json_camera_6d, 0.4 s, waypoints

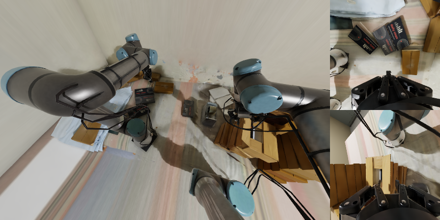R 422 69 486, 46 70 54, -73 -5 68, 49. L -120 -247 786, 26 59 76, 22 -81 55, 1. Camera 760, 0 -60 -80
{"right": {"position": [0.422, 0.069, 0.486], "rotation": [-0.506, 0.708, -0.493, -0.732, -0.051, 0.679], "gripper": 0.049}, "left": {"position": [-0.120, -0.247, 0.786], "rotation": [-0.940, -0.027, 0.341, 0.222, -0.806, 0.548], "gripper": 0.001}}

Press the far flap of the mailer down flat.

{"right": {"position": [0.427, 0.072, 0.485], "rotation": [-0.506, 0.708, -0.492, -0.732, -0.051, 0.679], "gripper": 0.049}, "left": {"position": [-0.119, -0.247, 0.786], "rotation": [-0.940, -0.028, 0.341, 0.223, -0.806, 0.549], "gripper": 0.000}}
